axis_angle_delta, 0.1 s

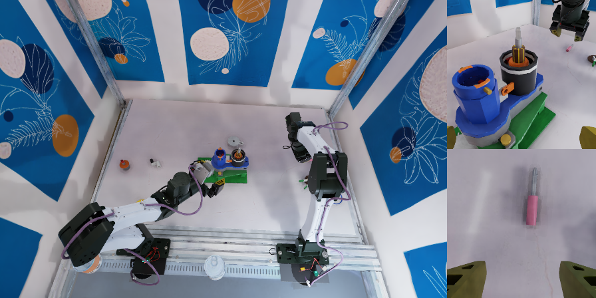R 429 -352 82, 17 -45 -88, -97 -24 -6, 52. L 257 51 169, 69 -68 -25, -71 -71 0, 88. Camera -165 18 991, 55 0 -84, 4 -100 3

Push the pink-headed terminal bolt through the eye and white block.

right position: -0.4 -1.3 -1.6; rotation: -0.35 0.46 -0.82 5.6; gripper: 5.1
left position: 0.0 0.0 0.0; gripper: 8.9
